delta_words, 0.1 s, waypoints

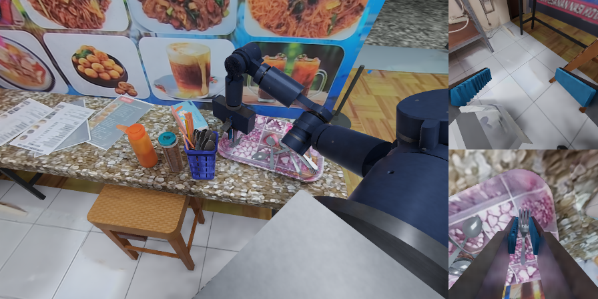R 29 620 585, 0 100 0, -76 0 65, 15. L -652 840 11, -51 66 55, 75 3 66, 91. Base. Head -42 50. Camera 682, 0 76 65, 100 1 0

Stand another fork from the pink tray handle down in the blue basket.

R left 2 up 1 near 1 tipaway 0 open 20 L right 0 tipaway 0 B500500500 E501500
